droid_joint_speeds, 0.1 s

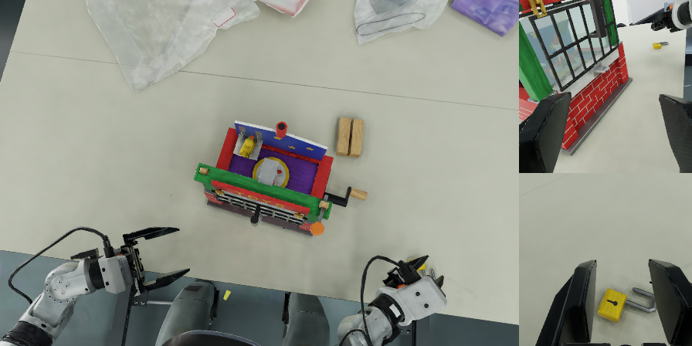R joints 18 -13 1 -42 32 21 -54, 216 -292 66, 68 -66 -31, -71 -70 -6, 35. L joints 27 61 -3 -17 -39 -42 -45, 171 120 118, 43 -90 -3, -88 -42 -23, 60. Camera 141 -16 837, 24 4 -97, 17 -98 0

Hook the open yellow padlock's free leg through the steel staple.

[-0.22, 0.38, 0.17, 0.00, -0.04, 0.15, -0.49, 0.58, 0.00, 0.00, 0.00, 0.00, 0.00, 0.00, 0.00, 0.28]
